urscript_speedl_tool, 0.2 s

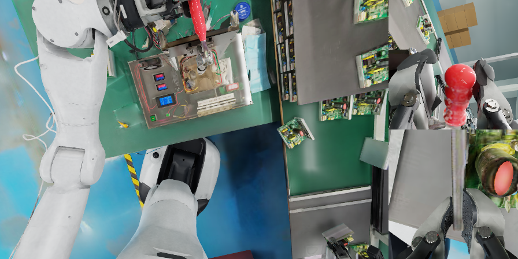R 643 596 -656, 22 97 13, 54 -1 -84, 8. L 4 336 188, 97 0 23, 5 -97 -24, 31. Camera 777, -1 98 -21, 100 1 0

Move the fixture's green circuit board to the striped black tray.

speedl(in_tool([-0.031, 0.005, 0.111, -0.01, -0.01, 0.00]), a=5) # right
rq_move(255) # right
speedl(in_tool([0.000, 0.000, 0.000, 0.00, 0.00, 0.00]), a=5) # left
rq_move(190) # left
